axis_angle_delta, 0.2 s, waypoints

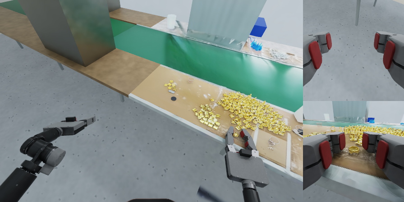R 479 -460 25, 96 -25 -9, -25 -97 0, 44. L 607 420 -53, 74 1 -68, 2 -100 0, 105. Base. Camera 80 -2 701, 67 0 -74, 0 -100 0

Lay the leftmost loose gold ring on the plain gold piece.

right position: 0.0 0.0 1.0; rotation: 0.30 -0.85 -0.43 0.3; gripper: 6.4
left position: 0.0 0.0 0.0; rotation: 0.22 0.80 0.56 0.2; gripper: 10.5
base: 0.0 0.0 0.0
